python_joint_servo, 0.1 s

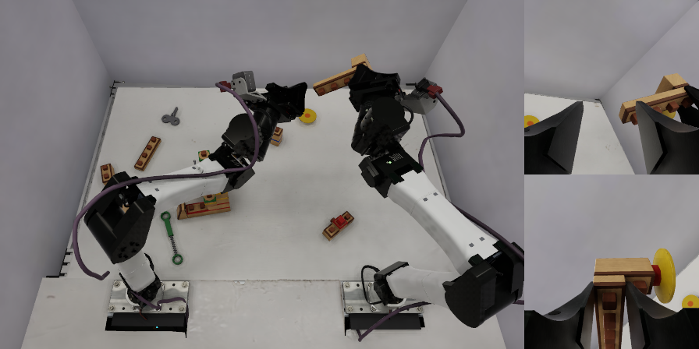R joints 26 70 59 19 44 53, 402 -210 413, 95 -28 9, -9 -57 -82, 31. L joints -48 98 69 46 -25 -31, 401 -52 367, 91 -35 24, -41 -63 65, 58. Camera -167 21 965, 49 -1 -87, 0 -100 1
right.servo_j([0.450, 1.222, 1.035, 0.332, 0.765, 0.932])
right.gripper.move(0.031)
left.servo_j([-0.836, 1.711, 1.198, 0.809, -0.438, -0.541])
left.gripper.move(0.058)

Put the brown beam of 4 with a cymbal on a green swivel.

right.servo_j([0.443, 1.276, 1.047, 0.435, 0.777, 1.155])
right.gripper.move(0.000)
left.servo_j([-0.856, 1.698, 1.154, 0.986, -0.518, -0.701])
left.gripper.move(0.057)
